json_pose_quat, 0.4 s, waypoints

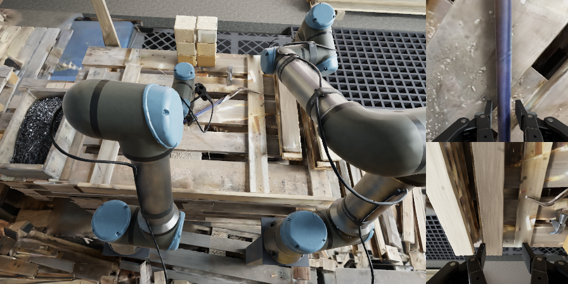R 657 -298 250, 38 -2 -93, 0 100 -2, 57. L 495 121 18, 0 1 -100, -78 -63 0, 38. Camera -141 -6 988, 48 0 -88, 5 -100 2
{"right": {"position": [0.657, -0.298, 0.250], "rotation": [0.191, -0.001, 0.982, -0.008], "gripper": 0.057}, "left": {"position": [0.495, 0.121, 0.018], "rotation": [0.003, -0.903, 0.430, 0.003], "gripper": 0.038}}

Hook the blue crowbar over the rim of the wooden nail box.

{"right": {"gripper": 0.058}, "left": {"position": [0.495, 0.122, 0.022], "gripper": 0.000}}
